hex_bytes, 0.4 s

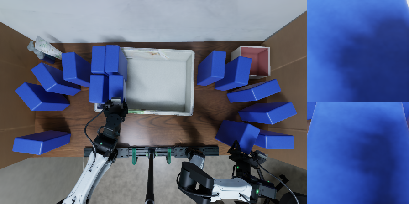R 470 665 -193, 37 54 76, 89 2 -45, 68. L -192 655 48, -10 52 85, 98 18 1, 68. Camera 867, 0 100 6, 100 0 0

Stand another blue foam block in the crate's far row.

A3875370D8177E58216638057F7805800800800667
